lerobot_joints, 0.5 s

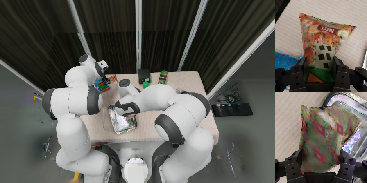R joints 28 11 10 -135 -4 145 131, 396 65 111, -1 -2 -100, -71 70 -1, 57. L joints -10 17 13 -120 -34 142 38, 617 244 157, 18 -27 -94, -82 -58 1, 41. Camera -102 -14 1135, 54 1 -84, 2 -100 0
{"right_j1.pos": 28.1, "right_j2.pos": 10.6, "right_j3.pos": 10.2, "right_j4.pos": -135.4, "right_j5.pos": -3.8, "right_j6.pos": 144.7, "right_j7.pos": 131.1, "right_grip.pos": 67, "left_j1.pos": -10.4, "left_j2.pos": 17.5, "left_j3.pos": 13.2, "left_j4.pos": -119.9, "left_j5.pos": -34.0, "left_j6.pos": 142.3, "left_j7.pos": 38.2, "left_grip.pos": 48}

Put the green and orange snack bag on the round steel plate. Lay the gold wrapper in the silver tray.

{"right_j1.pos": 31.3, "right_j2.pos": 20.2, "right_j3.pos": 10.0, "right_j4.pos": -131.7, "right_j5.pos": -6.7, "right_j6.pos": 151.4, "right_j7.pos": 138.9, "right_grip.pos": 66, "left_j1.pos": -10.3, "left_j2.pos": 18.6, "left_j3.pos": 13.2, "left_j4.pos": -118.6, "left_j5.pos": -35.4, "left_j6.pos": 142.5, "left_j7.pos": 38.7, "left_grip.pos": 48}
